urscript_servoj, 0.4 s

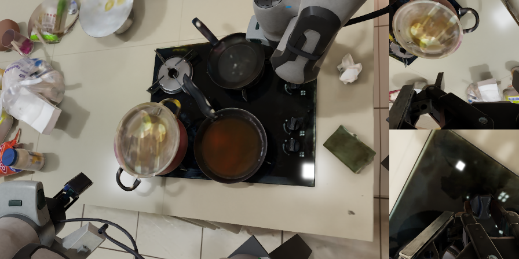R joints 20 4 1 -158 0 163 -57, 361 -192 40, 0 0 -100, -98 21 0, 32. L joints 5 -63 6 -160 2 125 7, 346 389 402, 48 0 -88, -2 100 -1, 88. Camera -5 -6 963, 42 16 -90, -59 -70 -40
servoj([0.3436, 0.0775, 0.0260, -2.7639, 0.0056, 2.8501, -0.9925]) # right
rq_move(163) # right
servoj([0.0823, -1.1054, 0.1114, -2.7845, 0.0293, 2.1885, 0.1270]) # left
rq_move(0) # left

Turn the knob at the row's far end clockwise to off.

servoj([0.3466, 0.0668, 0.0267, -2.7745, 0.0066, 2.8448, -0.9909]) # right
